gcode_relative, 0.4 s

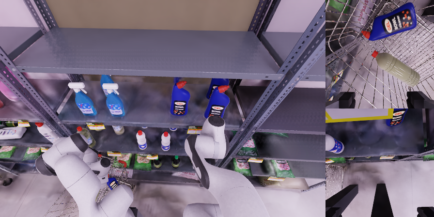R 334 -227 317, 4 0 -100, -2 -100 0, 78. L 273 510 -146, -10 43 -90, -88 -46 -12, 56. Camera -82 -20 1149, 64 4 -76, 5 -100 0

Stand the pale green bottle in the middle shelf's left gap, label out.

T1 G91 G1 X0.0 Y0.0 Z0.0 A0.0 B0.0 C0.0 S78.0
T2 G91 G1 X-2.0 Y9.0 Z-46.2 A0.3 B0.8 C-1.7 S55.8
